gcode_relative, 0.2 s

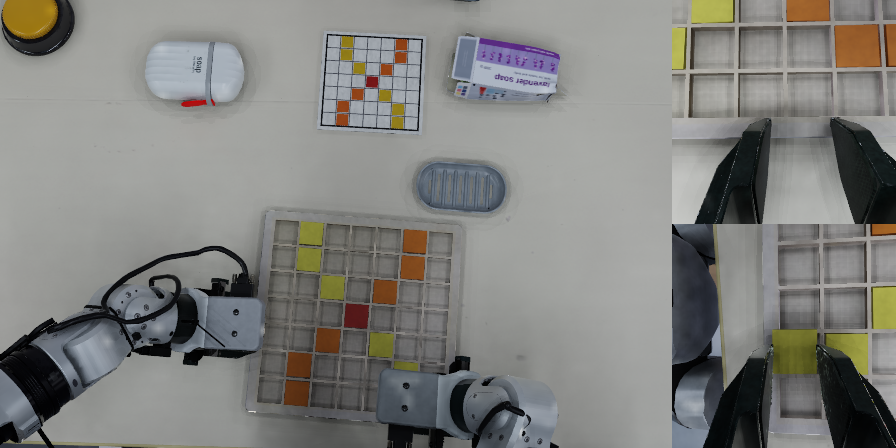R 102 -54 30, -3 52 -85, 99 -9 -9, 25. L 183 108 18, -6 -60 -80, -100 10 0, 33. Camera 141 3 864, 18 2 -98, -1 -100 -2

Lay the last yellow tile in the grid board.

T1 G91 G1 X-0.1 Y-0.7 Z-1.8 A-0.2 B-0.2 C-0.2 S13.8
T2 G91 G1 X0.0 Y0.0 Z0.4 A0.0 B0.0 C0.0 S33.8
